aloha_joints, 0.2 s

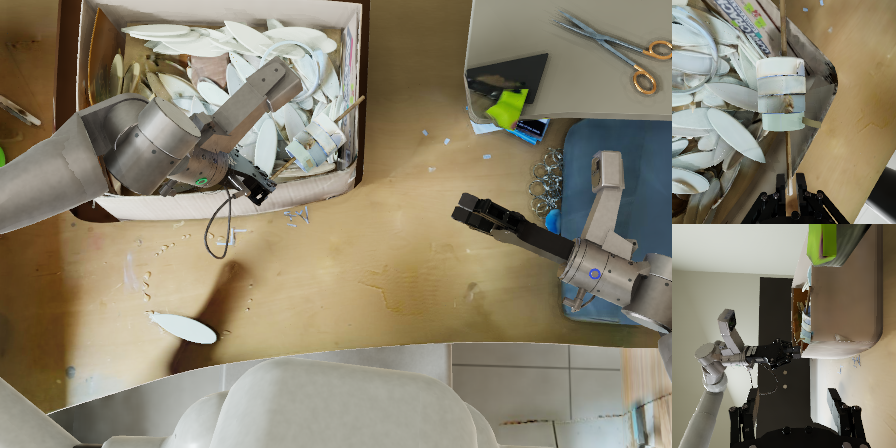R joints -31 52 3 -107 109 47 29, 314 -157 177, 39 92 -3, 2 -5 -100, 70. L joints 89 125 -76 -117 -115 54 20, 352 103 137, 8 -37 -92, -72 -67 20, 11. Camera 106 1 1105, 19 1 -98, 3 -100 0
[1.557, 2.189, -1.320, -2.039, -2.003, 0.941, 0.351, 0.16, -0.542, 0.909, 0.050, -1.864, 1.897, 0.820, 0.514, 1.00]

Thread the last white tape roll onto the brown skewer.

[1.534, 2.181, -1.327, -2.048, -2.029, 0.957, 0.357, 0.19, -0.542, 0.909, 0.050, -1.864, 1.897, 0.820, 0.514, 1.00]
